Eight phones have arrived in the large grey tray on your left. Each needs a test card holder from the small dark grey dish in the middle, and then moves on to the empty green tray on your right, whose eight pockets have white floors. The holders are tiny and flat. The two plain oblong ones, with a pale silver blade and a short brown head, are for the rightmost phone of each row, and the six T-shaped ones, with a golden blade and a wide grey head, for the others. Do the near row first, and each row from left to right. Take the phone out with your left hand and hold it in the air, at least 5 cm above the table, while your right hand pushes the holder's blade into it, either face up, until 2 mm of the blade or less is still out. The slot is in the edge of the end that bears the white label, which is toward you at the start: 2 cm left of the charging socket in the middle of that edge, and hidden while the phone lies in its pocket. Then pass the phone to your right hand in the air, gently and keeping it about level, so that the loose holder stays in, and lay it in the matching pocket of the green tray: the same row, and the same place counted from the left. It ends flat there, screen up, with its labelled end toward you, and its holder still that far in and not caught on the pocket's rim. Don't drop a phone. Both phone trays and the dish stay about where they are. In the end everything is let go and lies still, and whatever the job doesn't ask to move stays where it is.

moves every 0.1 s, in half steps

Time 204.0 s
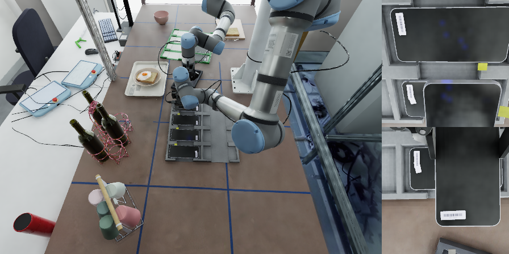C555 R497729499500600501400500504007 L491732465503594535400501505076

R502498484
R501498488
R501498492
R501498492
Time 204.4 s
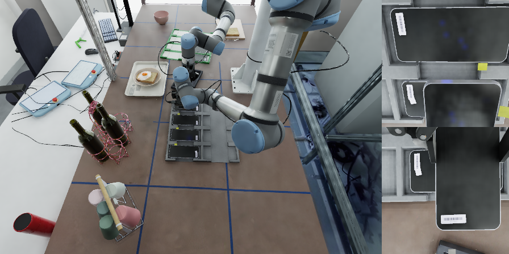C555 R497729498500600501400500504007 L491732465503594535400501505076

R501498494
R501498494
R502498496
hold
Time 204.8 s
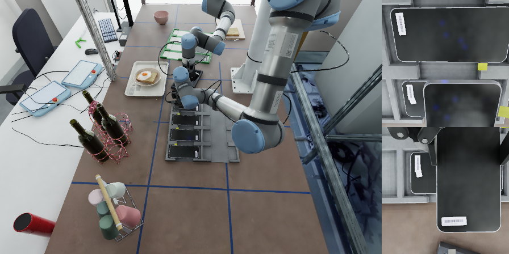C555 R497729497500600500400500503007 L491732465503594535400501505076

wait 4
R500500496
R499502494
R499502490
R499504488
R499504488
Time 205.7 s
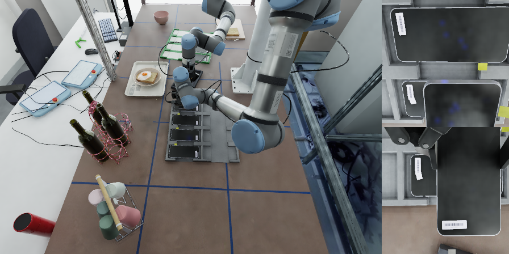C555 R497729496500600500400500503007 L491732465503594535400501505076

R499502488
R499502490
R499502494
hold
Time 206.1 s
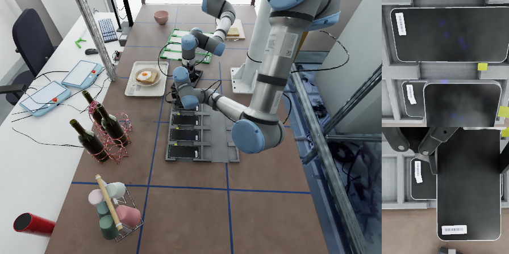C555 R497729494500600500400500503007 L491732465503594535400501505076

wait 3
R499502512
R500502524
R501508556
R500516586500496500500
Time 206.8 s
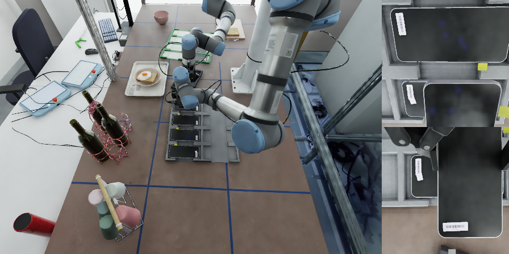C555 R498729497500600500400500503007 L491732465503594535400501505076

R498526613500492500500
R496534631500490500500
R497540639500488500500
R497544643500486500500
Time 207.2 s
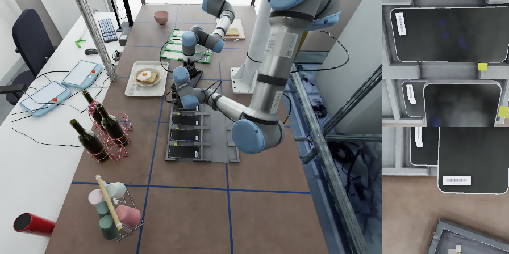C555 R497733511499600500400499499007 L491732465503594535400501505076

R496554629500488500500
R496562613498490500500
R497568581498492500500
R499572552
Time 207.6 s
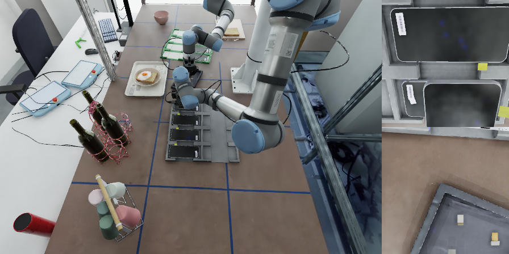C555 R497740523499600500400499495007 L491732465503594535400501505076

R499560530
R500550518
R501538512
R503528508
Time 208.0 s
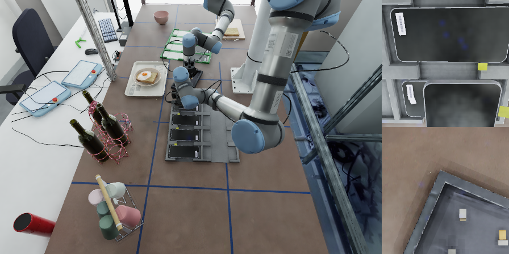C555 R497746526499600499400499494007 L491732465503594535400501505076

R501518506
R501512506
R500508504
R500506504
